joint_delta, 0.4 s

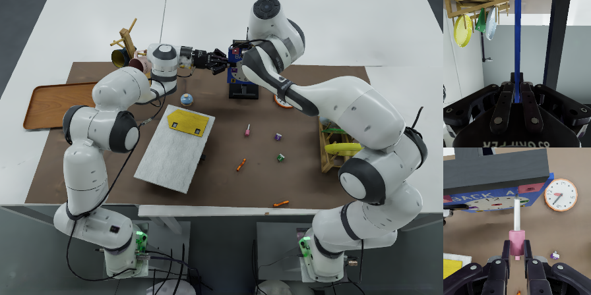R joints -5 4 37 -91 -17 109 46, 572 -123 358, 33 -5 -94, -15 -99 0, 17. L joints -21 31 -5 -86 -89 109 -65, 654 -34 273, -4 -99 -12, 100 -4 -2, 8. Camera -168 -4 1145, 44 1 -90, 2 -100 0

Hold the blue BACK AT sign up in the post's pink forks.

R500500500500500500500483 L500499500505499501494492
